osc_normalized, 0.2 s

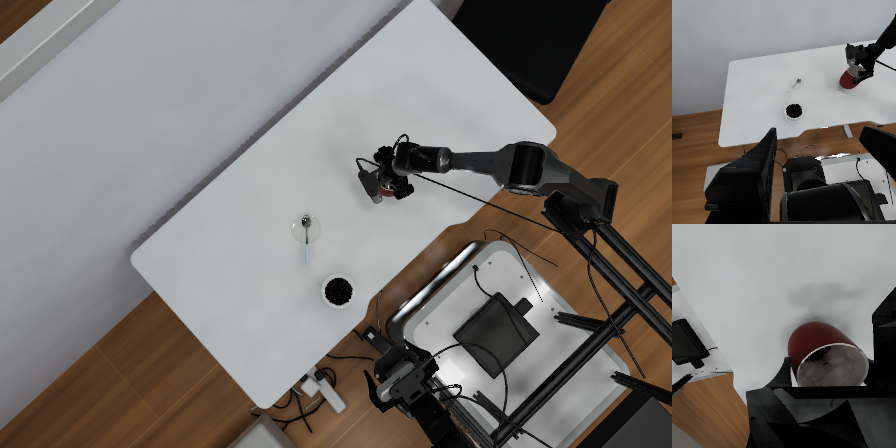R 383 -38 96, -2 -1 -100, 96 -27 -2, 88. L 89 294 360, 71 -5 -70, -12 -99 -5, 100. Camera 314 236 1364, 6 -6 -100, -68 -73 0

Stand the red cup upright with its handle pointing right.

[-0.079, 0.162, -0.003, 0.005, -0.005, -0.113, 0.06, 0.000, 0.000, 0.000, 0.000, 0.000, 0.000, -1.00]
